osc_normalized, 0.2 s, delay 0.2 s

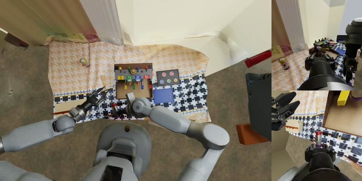R 299 66 50, -24 45 -86, 42 -75 -51, 52. L 435 158 170, 78 -52 -34, -56 -83 0, 31. Camera 364 -40 1082, 10 2 -99, 18 -98 0

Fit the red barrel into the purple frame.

[-0.006, 0.002, -0.009, 0.000, 0.000, 0.000, -0.04, 0.000, 0.000, 0.000, 0.000, 0.000, 0.000, 0.42]
